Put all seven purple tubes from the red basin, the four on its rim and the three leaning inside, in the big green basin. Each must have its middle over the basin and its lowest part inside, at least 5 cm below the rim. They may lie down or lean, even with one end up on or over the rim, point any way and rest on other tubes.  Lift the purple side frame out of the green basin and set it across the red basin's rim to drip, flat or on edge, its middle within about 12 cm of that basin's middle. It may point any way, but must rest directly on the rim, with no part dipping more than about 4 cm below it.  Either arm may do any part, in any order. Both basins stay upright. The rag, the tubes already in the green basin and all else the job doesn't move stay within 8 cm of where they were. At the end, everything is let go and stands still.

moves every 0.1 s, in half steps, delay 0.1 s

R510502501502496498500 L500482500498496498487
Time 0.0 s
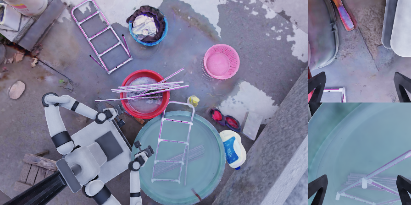C587 R486852175501600500584499554089e471764100 L432842249498600498417497444089e358755264

R524504503504492496500 L498468498498490498487
R552510504511482493495 L497438506497478494460
R576516503515476490495 L495420511493468491466e465446470
R591516500517474488493e491488491 L492438535495460489479e461450467
R587518500516472488500e496494498 L491464557495456487500
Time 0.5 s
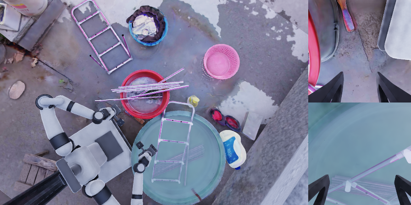C587 R494854178502600510575492566084e470764099 L432830249503600494427498432041e354749261

R588514504518472486493 L488492569493454487500
R585514510519470488495 L484504571491456489500
R586518506517470490493 L484512569491456489500
R582522503517470490500 L488510569491456489500
R577522513519468490494 L488508569491456489500
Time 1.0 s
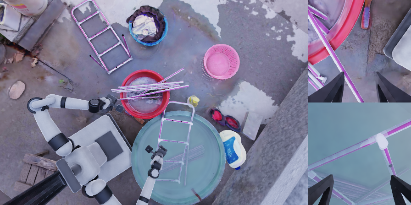C587 R515858179505596526554475581073e471767099 L430827266517598492457500410040e347746257

R579522513519468490500 L488508571491456487500
R577524513519468490493 L488508569491456487500
R575522517519468492495 L486508571491454487500
R565522515517472494494 L489506563493460489500
R554520516517476494500 L489506557493464491500
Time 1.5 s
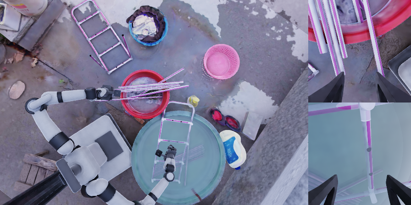C587 R536862181504591542527459587062e477778107 L428828282530595494493496400040e345745257

R532516516513482495500 L494506538495476493500
R521514512508490499500 L495506524496484496500
R507506509504494500500 L499504510498492498500
R505500507 L499502506
hold
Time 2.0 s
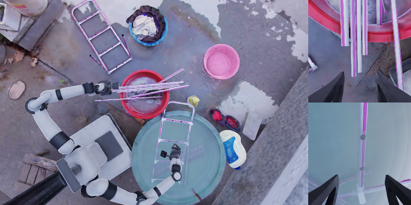C587 R543865183500588548516452586060e480787116 L427829289534594497508493401040e345746257

hold
R504498498
R504498498
hold
hold
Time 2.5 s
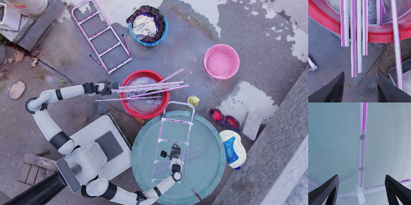C587 R543865184500587549516452586060e480788116 L427829289534594497509493401040e345746257

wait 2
R501528512500502500490 L500518502
R501554526500502500490 L500534502
R494570538500502502495 L498544502
R491568541502500502496 L496558498
R497560542 L500566496
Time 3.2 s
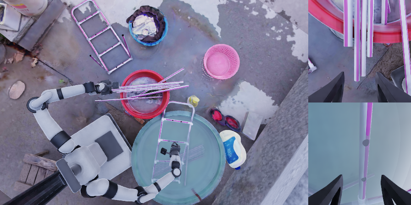C587 R543874188501588548516452586049e481793122 L427834291536593497510493401040e346748258

R496544534 L498556496
R491534529 L498538496
R496514518502500500460 L500516500502500500460
R499504506500500500460 L500506498502500500460
R498500502500500500470 L500504496500502500474
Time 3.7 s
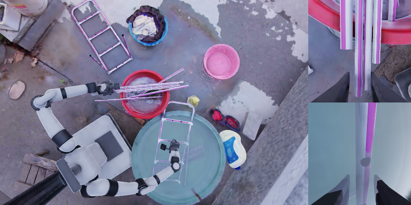C587 R543883193501587549516452586024e481800131 L427843291535594498511494401021e348751260

R500498502500500500485 L500504496500502500485
R502500500500500500485 L500504496498502500486
R500500502500500500485 L500504496498502502486
R502488500496500498490 L493484495500500502490
R505476494494500495490 L487466494500498502490
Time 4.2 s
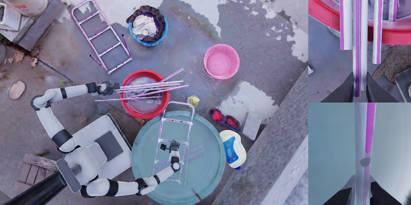C587 R543883193501587549517451586016e481799130 L427843291536593498511493401015e347751260

R510452485489500493490 L489456495
R521428476485502488490 L492454499500498498490
R529428477489504489490 L496466498
R533426476487504490490 L498468496
R528430471481502494490 L496468496
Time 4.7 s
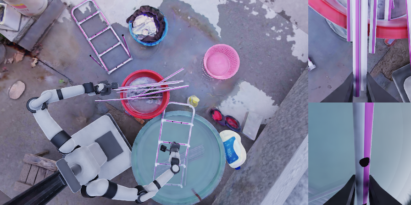C587 R544873189506591542515458589016e481792122 L425836291535593498512494401015e344747257

R525424473479502494490 L499464494
R529422477481502494490 L498466496500500498490
R527430479483502494490 L498472496
R520444482486502496490 L496476496
R514454483488500499490 L498480496
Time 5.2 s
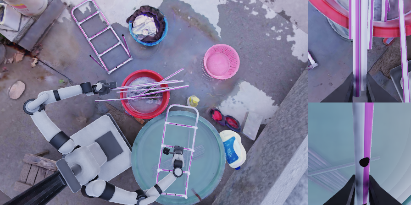C587 R550859183509596526516472595016e482782120 L424830291536593499513494401015e343745255

R510464487490500499490 L499482494498500500490
R509470491492500497490 L501486494
R509474493494502497490 L501488494
R509478491494502499490 L501490494
R509478491494502499490 L501490494
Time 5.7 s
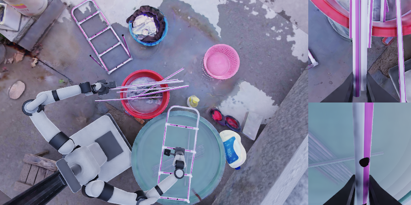C587 R551853181509597520515479597016e482778120 L423827290536593499513493401015e342744254

R507480493 L501490494
R504478498496500498490 L501490494
R504480496 L501490494
R506478497496500498490 L500490496500500498490
R504482496 L500490496
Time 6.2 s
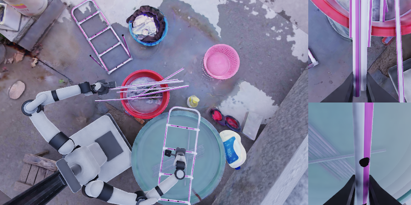C587 R552851180510598517515481597016e482777120 L423826290536593498514493401015e341744254

R504486496 L500494496
R504488498 L503496494
R504490498 L503496494
R502490498 L503496494
R500490500 L503496494
R500490500 L503496494
R502490498 L503496494
R504490498
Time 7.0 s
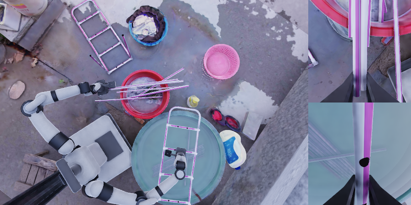C587 R552850180510598517515482597016e482776120 L423825290537593498514493401015e341743253

R504490496
R502490498
R500490500
R500490500
R502490498
R508486479498510500490 L508500485500502502490
R513482461498518500490 L514502469500506504490
R522474428498532498490 L532502429501514508490
R527468406498540496490 L550504399503520512490
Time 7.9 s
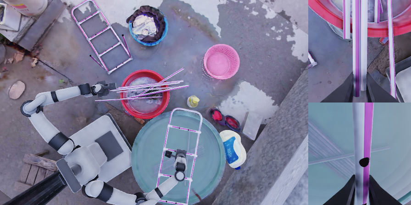C587 R553850175510598516523482596016e481775117 L425825286535594499512494401015e342744254

R529462391500544496490 L565504375502526514490
R527460386500542496490 L565504377502528514490
R523452390502534496490 L563504376502528514490
R518446393505528494490 L565504373503528512490
R511440389507520493490 L563504372503528512490
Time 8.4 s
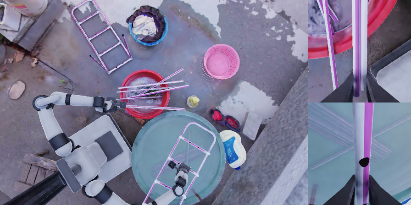C587 R558843150516598512552481583016e475766105 L438826258523597495493496400015e356747260

R509434384507516493490 L563504374502528514490
R505432388505508493490 L562514382504528515490e637444463
R504434398507506493490 L571512387507528511490
R504440412507506493490 L573524390507532509490
R506446426507506493490 L561552392505532513490e643500444
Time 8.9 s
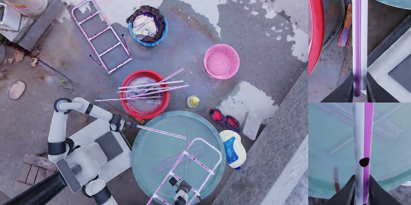C587 R558831125521597516558475578016e468758096 L452830228508599493472495404015e386744257

R503464454504502496490 L546576399504530517490e638522439
R503474472 L548580399502530516490
R501486488 L538582418501524510490
R501490494 L519588438501518510490e581542447
R502490496 L508582469501510506490e554526454
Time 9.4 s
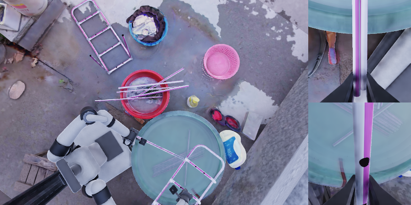C587 R558826117523596518558472577016e466755094 L462847207495600495453493412015e414750245

R502490496 L514568487502506500490
R502490496 L512552485
R502488496 L503552492e523514474
R502488496 L500536496e518496468
R502488498 L507516495
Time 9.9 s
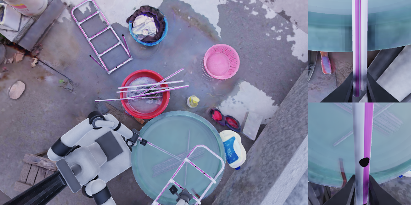C587 R558826116522596518558472577016e466755094 L463862205493600496451493413015e422756239

R502490496 L507508495500502498515
R502490496 L500506498500502500515e505496491
R502488496 L502502498500500500514e505496491
R502488496
R502490496 L504502498
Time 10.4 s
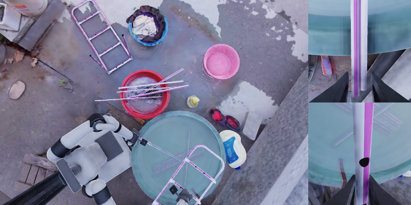C587 R558826116522596518558472577016e466755094 L463864204493600496450493413029e424754236

R502490496 L504502498
R502490496 L504502498
R502490496 L504490498
R502490496 L504478500
R502490498 L503448508500498496500e482442484
R504492500 L500426514499496494500e468422482
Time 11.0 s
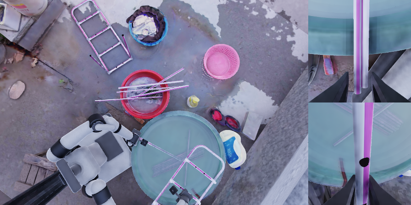C587 R558826116523596518558472576016e466755094 L464861204494600496450494414029e422751235

R502494500 L510408550502488486518
R502494502 L514406572502480480518
R502496500 L518412591501474474528
L519420597499472472519
R502496500 L518438609499472474516e423460519
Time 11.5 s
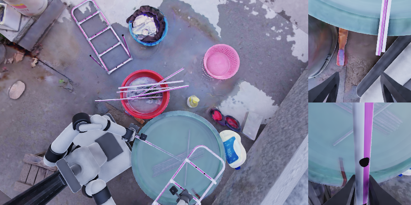C587 R558825116523596518558472576016e466755094 L466840218509600496462500408058e408735237

R502496502 L517452615501476474507e434472515
L516472623503478478500
L522480627503480478500
L519492633500480480500
R502496500 L513500630500482482500
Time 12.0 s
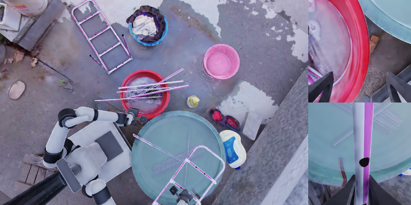C587 R559825116523596518558472576016e466755094 L472830246530595500482506402069e394730243

L513502630500482484500
L513500628500482484500
L513500628500482482500e486536537
L511502628500482482500e490540537
L509504616500482484500
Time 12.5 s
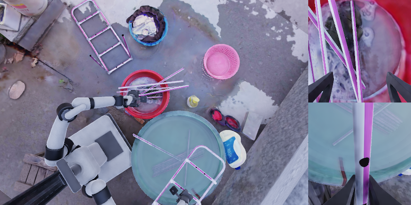C587 R559825116523596518558472576016e466755094 L477829277545589506498508400069e390736250

L506506603499484488500
L506504567499490492500
L505506543501496494500
L502508514
L499506506
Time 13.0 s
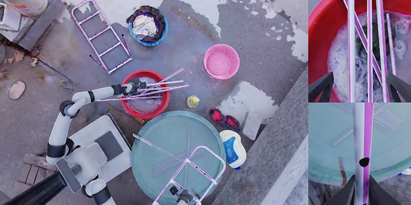C587 R559825116523596518558471576016e466755094 L479828296553584511509507401069e391742254

L498504502
hold
L498504502
L498504502
hold
hold
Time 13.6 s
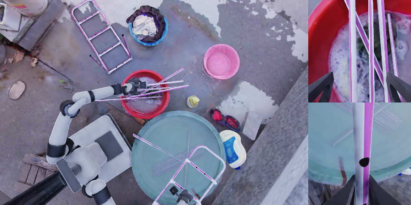C587 R559825116523596518558471576016e466755094 L479829296553584511509507401069e391742254

hold
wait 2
L502524500500498500500
L502550500
L498570500
L498572498
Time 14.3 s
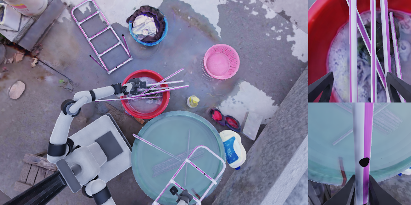C587 R559825116523596518558471576016e466755094 L479834297554584511510506401069e392745255

L500554496
L498536498
L500514500502498502460
L502504502502498502460
L502502500502500502460
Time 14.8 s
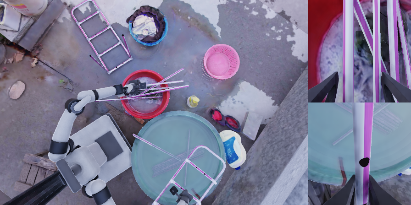C587 R559825116523596518558471576016e466755094 L479843297553584511510506401046e394750257

L500502498502500500465
L500502496500500500479
L500502498500500502480
L500504496500500502480
L494484495500496502490
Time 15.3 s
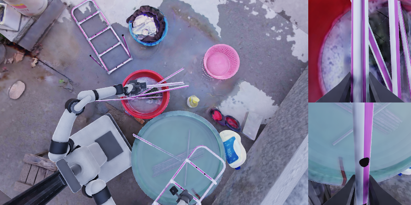C587 R559825116523596518558471576016e466755094 L479843297553584511510507401021e394749257

L489464495500492500490
L485428492500492500490
L483398506502492498490
L487406511502494496490
L493430505502496496490e466472494
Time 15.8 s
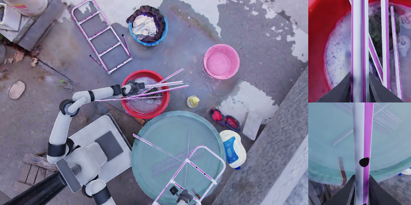C587 R559825116523596518558471576016e466755094 L476831296552584513514507401021e389743255

L496470496e482490500
L496494498
L494502503
L496500504
L496500504
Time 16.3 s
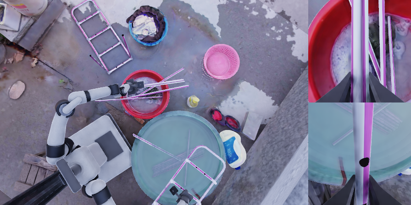C587 R559825116523596518558471576016e466755094 L476824295554583514515506401021e386740255

L496500502
L496500502
L496502502
L496502502
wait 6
L506504483500504502490
L512506467500506504490
L527510427501514506490
L540510396503522508490
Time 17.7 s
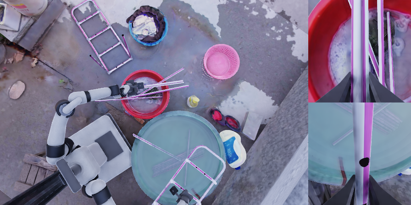C587 R559825116523596518558471576016e466755094 L475826293552585513513507401021e387740254

L553512371503528512490
L555512371503528512490
L555510371503528510490
L554512367503528510490e554508482
L552514365503526512490e561512479
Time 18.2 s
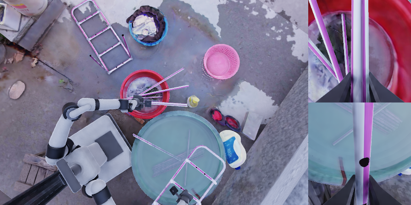C587 R559825116523596518558471576016e466755094 L485830265544590506491511401021e397739250

L550518367503526512490
L543528370502528514490
L547528375500528514490
L548538381501528512490
L542554382502528514490
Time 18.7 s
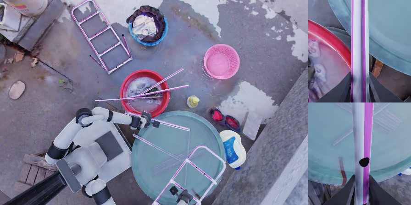C587 R559825116523596518558471576016e466755094 L497835235534594500469512406021e412743242

L533576387502530516490
L535584389500532516490
L532592399500530514490
L527594402500528514490
L515594423499520512490
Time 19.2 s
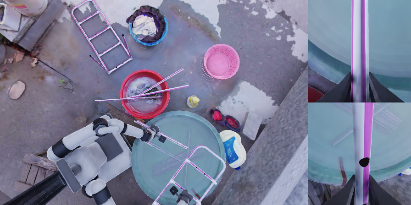C587 R559825116523596518558471576016e466755094 L506854213522597497446510416021e429757228

L511590439499516508490
L507580460497510506490
L505570474
L503554478e507548491
L500544482e505540494
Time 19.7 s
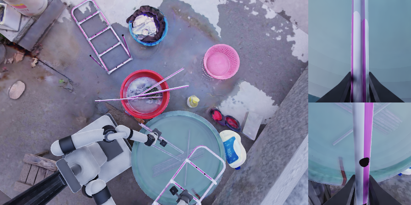C587 R559825116523596518558471576016e466755094 L507873205516599496438507422021e436772218

L500530486
L503518492
L503506488500502500514
L503502488498502500514
L501500488498502500513
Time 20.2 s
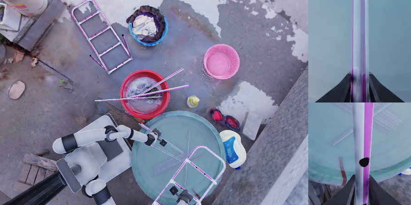C587 R559825116523596518558471576016e466755094 L507879204516599496438507422026e436777218

L501500492
L501500492
L503500492
L503500494
L501488494
L499476494
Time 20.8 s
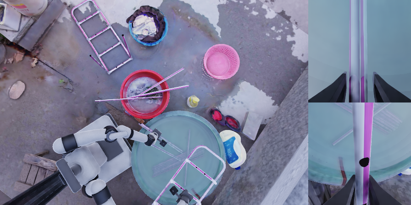C587 R559825116523596518558471576016e466755094 L507879204516599496438507422033e436776218

L494442499498498498500
L490416515498492498500
L473396539498484498500
L459392556498478496500
L444394568498474496507
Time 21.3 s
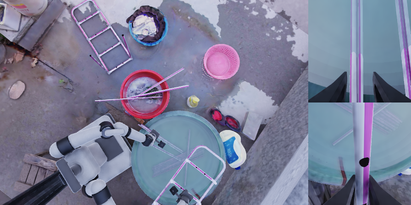C587 R559825116523596518558471576016e466755094 L502862204517598494442505419033e432764226

L441394576498472496507e426426580
L435398575498472496507e418426569
L435404575496470496500
L427422578496472496500
L424434582497474494500
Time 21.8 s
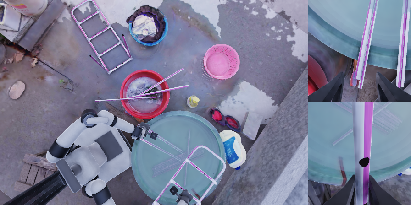C587 R559825116523596518558471576016e466755094 L486839220521598496461505408042e413746243

L414456587496474496500e397438520
L411468590496474496500e396444510
L409472588496476496500
L410476584495476493500
L407480588495476493500
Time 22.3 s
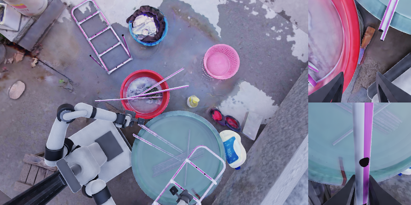C587 R559825116523596518558471576016e466755094 L463831242523597499481504402042e388733248

L407480592497476494500
L409478590497476494500
L409480588497476494500
L416482581497478494500
L426484570497482494500
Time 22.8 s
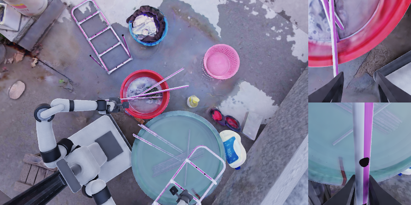C587 R559825116523596518558471576016e466755094 L439827264527596502501501400042e363731248

L448488548498488496500
L466490532498492498500
L488494515
L497496506e491506505
L500498504e495506506
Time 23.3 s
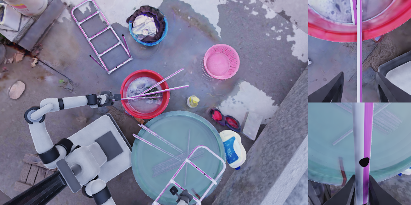C587 R559825116523596518558471576016e466755094 L430825273529596502509500400042e352732246

hold
hold
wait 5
L500524496
L501550494
L501568494
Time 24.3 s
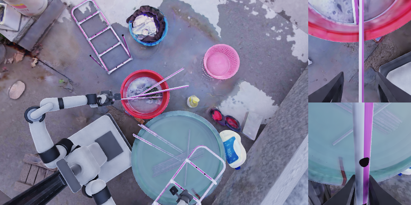C587 R559825116523596518558471576016e466755094 L429827273529596502510500400042e352733247

L502568496
L504548498
L502534500e508520519
L504514504502500498460e499514512
L504504500500500498460
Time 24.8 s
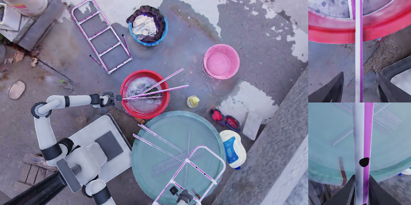C587 R559825116523596518558471576016e466755094 L430840272528596502509499400035e357737252

L498500502500500500472
L502498502502500500493
L502498502502500498493
L502498502500500498493
L502486500501500494493
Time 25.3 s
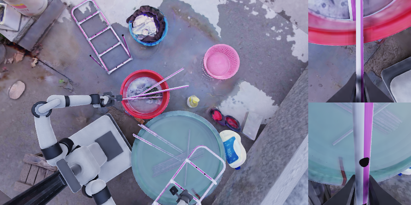C587 R559825116523596518558471576016e466755094 L430840272529596502509500400008e355738252

L500472502501500488493
L500452500503502478493
L504438504503502472493
L502444504503500474493
L504454504503500478493
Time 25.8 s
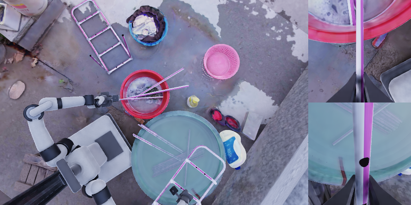C587 R559825116523596518558471576016e466755094 L428832272540591503507500400008e347737248

L502474500501500488493
L504486502
L506494501
L506496501
L506496501
L504496500
L504496498
L506496501
L506496501
L506496501
L506494501
L506494501e494506503
L504496500
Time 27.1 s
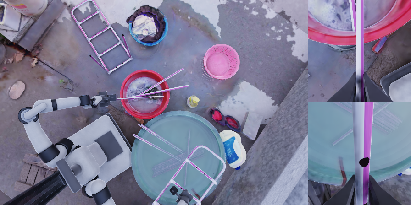C587 R559825116523596518558471576016e466755094 L428828272547588504507500400008e341737245

hold
L492508501
hold
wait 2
L511500491500502502493
L527500479500506502493
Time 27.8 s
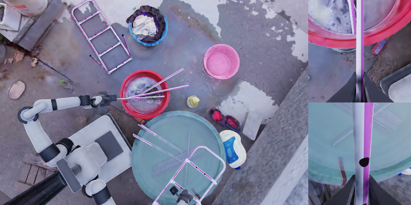C587 R559825116523596518558471576016e466755094 L429827272547588504507500400008e342738246

L558502452502514504493
L587500429501518506493
L603502413499524508493
L605504409499524510493
L605506413501522510493
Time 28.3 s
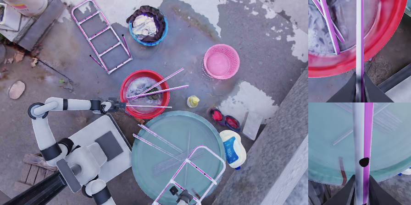C587 R559825116523596518558471576016e466755094 L446827260543590500495502400008e357736251

L605506413503524510493
L601506413501524510493
L601506411501522510493
L601506411501522510493
L603506409501524510493
